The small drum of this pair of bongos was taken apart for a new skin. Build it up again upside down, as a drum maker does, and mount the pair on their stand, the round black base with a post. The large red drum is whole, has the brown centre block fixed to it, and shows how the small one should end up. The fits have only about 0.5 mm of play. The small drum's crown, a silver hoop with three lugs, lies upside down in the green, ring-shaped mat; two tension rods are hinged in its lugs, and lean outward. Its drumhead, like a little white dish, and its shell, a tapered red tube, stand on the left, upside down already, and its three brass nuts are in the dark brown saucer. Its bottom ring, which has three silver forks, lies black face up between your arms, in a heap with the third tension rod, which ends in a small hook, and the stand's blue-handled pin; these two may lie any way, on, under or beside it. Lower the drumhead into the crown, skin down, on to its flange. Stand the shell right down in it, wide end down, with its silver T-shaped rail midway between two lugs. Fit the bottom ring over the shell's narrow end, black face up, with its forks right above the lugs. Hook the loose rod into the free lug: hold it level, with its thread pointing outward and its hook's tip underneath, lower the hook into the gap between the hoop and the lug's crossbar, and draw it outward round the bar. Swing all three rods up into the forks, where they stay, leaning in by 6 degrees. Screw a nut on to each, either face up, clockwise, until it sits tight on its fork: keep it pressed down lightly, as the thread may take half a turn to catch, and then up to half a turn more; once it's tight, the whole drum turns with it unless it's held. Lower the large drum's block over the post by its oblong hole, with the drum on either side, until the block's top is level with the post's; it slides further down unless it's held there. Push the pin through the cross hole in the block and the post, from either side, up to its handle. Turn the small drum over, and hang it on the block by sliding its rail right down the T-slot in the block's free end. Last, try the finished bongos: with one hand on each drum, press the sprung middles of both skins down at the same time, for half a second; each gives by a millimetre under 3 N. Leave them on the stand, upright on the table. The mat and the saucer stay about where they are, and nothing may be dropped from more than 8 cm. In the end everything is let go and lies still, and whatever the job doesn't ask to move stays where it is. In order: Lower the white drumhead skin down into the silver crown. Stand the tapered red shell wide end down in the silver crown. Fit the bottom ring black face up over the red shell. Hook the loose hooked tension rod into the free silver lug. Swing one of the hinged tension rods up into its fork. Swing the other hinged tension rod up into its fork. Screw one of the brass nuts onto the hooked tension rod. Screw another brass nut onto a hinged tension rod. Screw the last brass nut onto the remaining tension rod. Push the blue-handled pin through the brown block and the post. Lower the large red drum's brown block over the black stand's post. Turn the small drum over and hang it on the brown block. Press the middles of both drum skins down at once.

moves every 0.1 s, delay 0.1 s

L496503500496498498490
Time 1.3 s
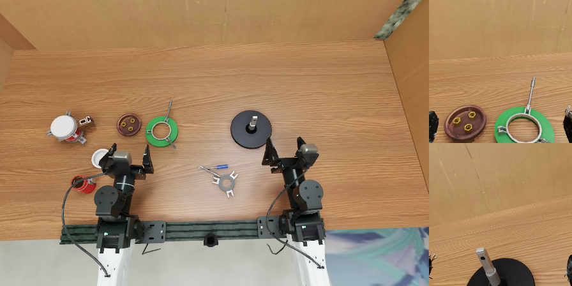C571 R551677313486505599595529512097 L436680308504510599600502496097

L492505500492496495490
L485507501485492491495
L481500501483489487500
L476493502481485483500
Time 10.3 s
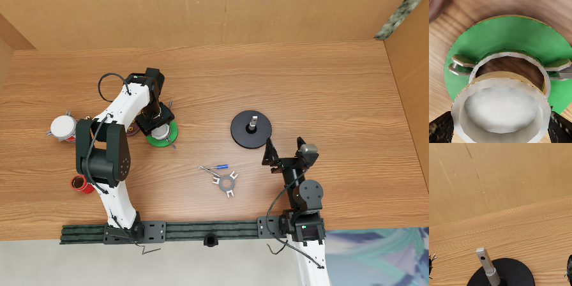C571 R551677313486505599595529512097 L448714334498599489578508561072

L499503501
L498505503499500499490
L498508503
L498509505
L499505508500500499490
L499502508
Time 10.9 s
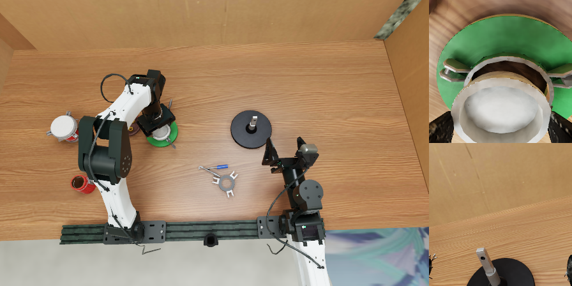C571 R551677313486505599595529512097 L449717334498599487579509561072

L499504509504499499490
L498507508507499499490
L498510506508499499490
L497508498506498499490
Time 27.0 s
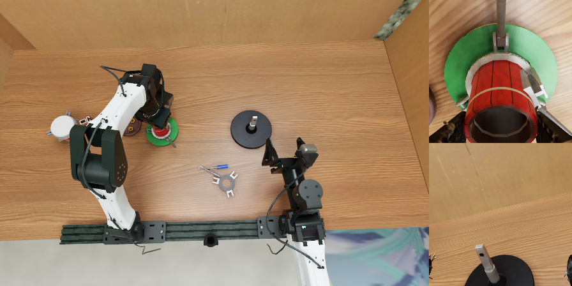C571 R551680313487512598595529510097 L448709337500600498592499462065

R514493497483507496500 L499473505502499500500
R520492497478509494500 L506455503503499499500
R523493497474510493500 L514439505506499498500
R525493497471510493500 L533455485506493497500
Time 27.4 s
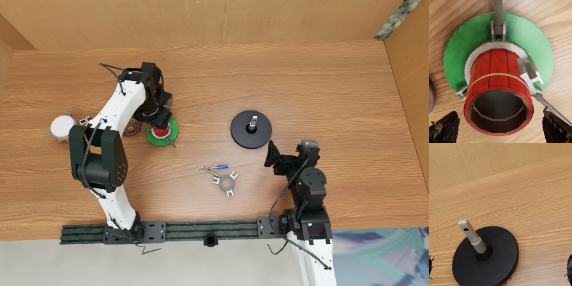C571 R555682311494542591597525495097 L448703335499600493593498463065

R525493497471509494500 L551473466507487497500
R525493498471508494500 L564488449504483496469
R525494499471507495500 L564497444502478495469
R523494500473506495500 L561498446502475495485
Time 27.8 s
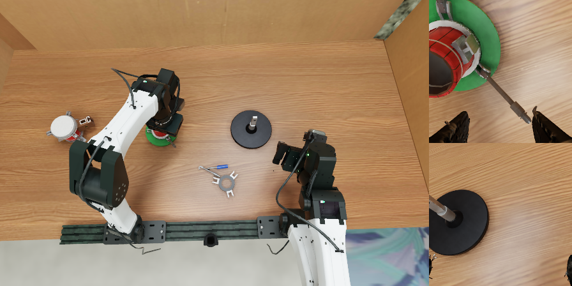C571 R562684308504575566596514478097 L466701322502600496596497471035

R522494500475505496500 L560496446502473495500
R520494501479504497500 L560496447502472495500
R518494502483504497500 L559497448502471495500
R515494502487502497500 L559498447502471495500
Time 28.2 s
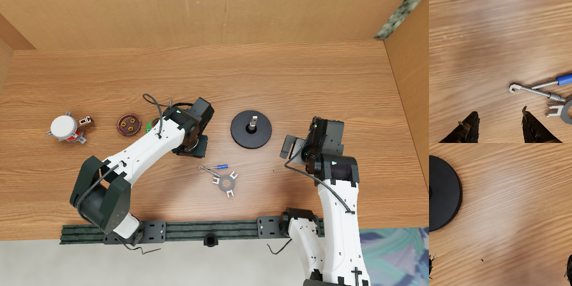C571 R568686307508592539595505470097 L487704304505600499599495490035

R513493501490502498500 L559498447502471495500
R510493502495501498500 L555498449502472495500
R507494503 L551499453501472495500
R505494502 L540505462501475498500
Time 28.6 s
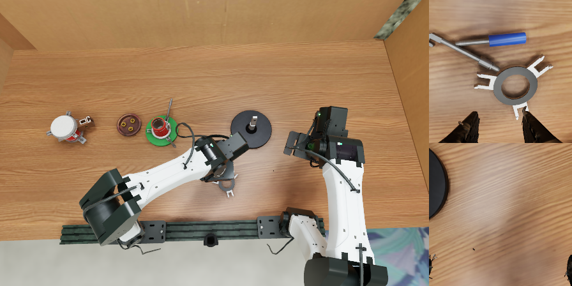C571 R570685307508595530595502469097 L507705286511599501599488510035

R505494502 L533510470501478499500
R505494502 L521514486502483500500
R504496502 L512514497503488499500
R503499501 L503508502503493501500
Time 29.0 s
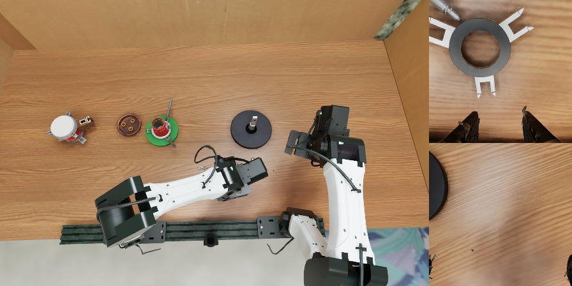C571 R570684307509595531595501469097 L516711279513599502595487527035

L498504501503496502500
L498500500503498502500
L499499500503499502500
L499498500503500501500
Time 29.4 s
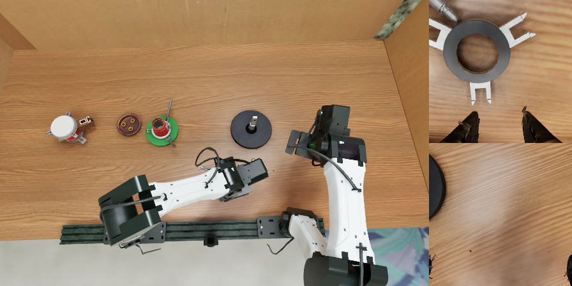C571 R571684307510595530595500469097 L516713279512599502595488530035

L500498500503500501500
L499498500
L500498500
L500498501
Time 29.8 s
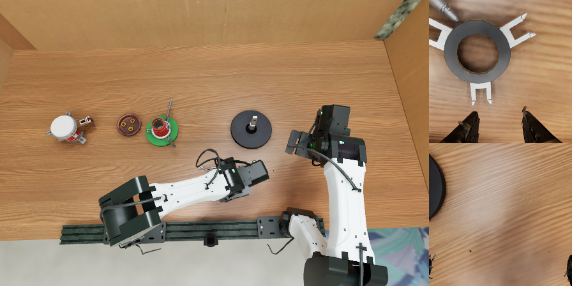C571 R571684307510595530595500469097 L516713279511599505595488530035

L500498500
L500498500
L500498500
L500498500
L502498497
L503497495
L501507495499499502500
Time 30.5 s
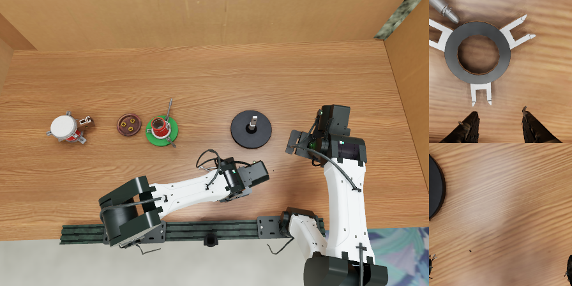C571 R571684307510595530595500469097 L516713278511599505595488529035

L498516497498499505500
L494522498497499507500
L493526498497499509500
L494522498497500507500
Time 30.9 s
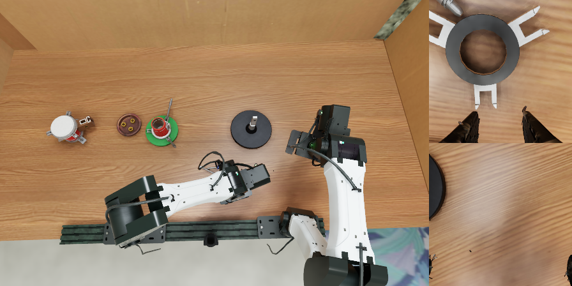C571 R571684307510595530595500469097 L515718277505600503595494530035

L494520498498500507500
L496514499498500505500
L498511499499500503500
L499507500
